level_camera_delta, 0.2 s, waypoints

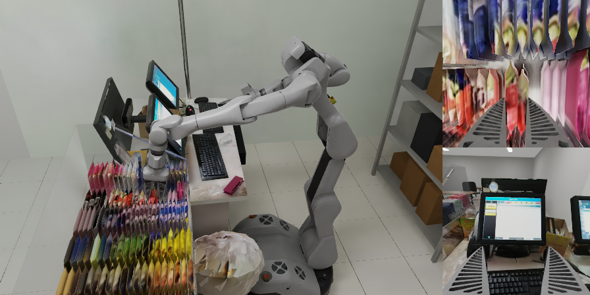R -3 1055 1904, -92 37 -9, -11 -3 99, 119. L -287 1121 1258, -15 99 -1, 99 15 7, 39. Camera 1351, 0 56 83, 100 0 0

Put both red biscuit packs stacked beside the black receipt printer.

L500491500500500500498
